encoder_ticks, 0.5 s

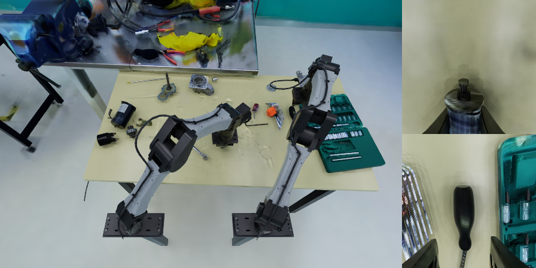R joints -25 146 145 -77 -3 -26, 490 -445 91, 21 -3 -98, 3 -100 4, 42. L joints -48 135 108 -60 -6 -51, 328 -103 17, 11 3 -99, 6 -100 -2, 22. Camera -119 -14 845, 51 0 -86, 0 -100 -1
1764,3711,3694,1176,2013,1751,42,1507,3585,3282,1365,1981,1471,22

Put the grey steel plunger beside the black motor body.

1764,3711,3694,1176,2013,1752,43,1507,3571,3372,1265,1981,1471,0
